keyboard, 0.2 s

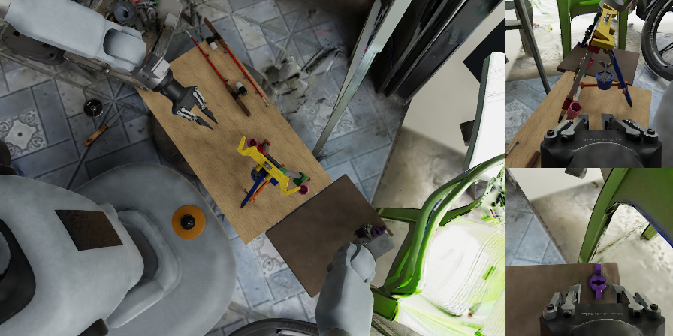R 372 1233 66, 43 85 30, 55 1 -83, 44. L -103 1064 350, 65 62 -43, -55 0 -83, 19. Camera 1424, 0 98 21, 100 0 0

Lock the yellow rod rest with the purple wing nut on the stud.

R> a1 z2
